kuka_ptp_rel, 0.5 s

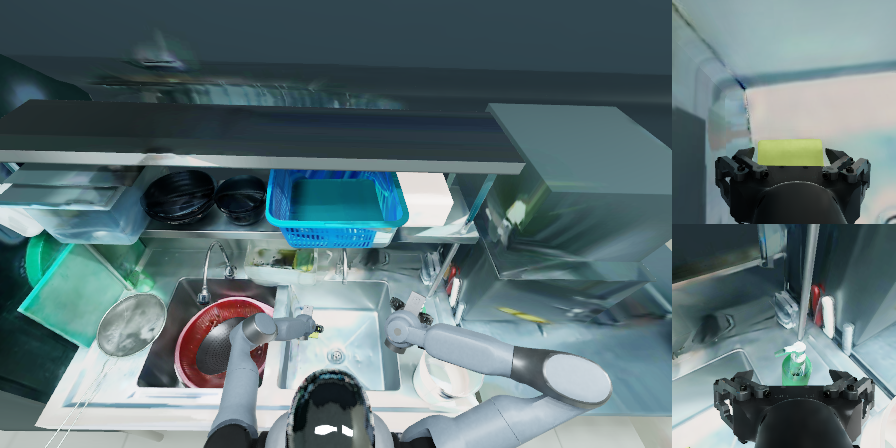R joints -95 -35 71 134 160 16 79, 441 -292 543, 57 -35 -74, -51 -86 0, 102. L joints 171 82 -70 -50 -142 9 -20, 577 100 9, 34 -5 -94, -13 -99 1, 97. Camera -42 4 1516, 67 -1 -74, 1 -100 3

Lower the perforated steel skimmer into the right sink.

R: GRIP(103.2)
L: PTP_REL {A1 -7.59, A2 -4.18, A3 -0.45, A4 -13.77, A5 -1.06, A6 -2.91, A7 -5.23}
L: GRIP(101.5)
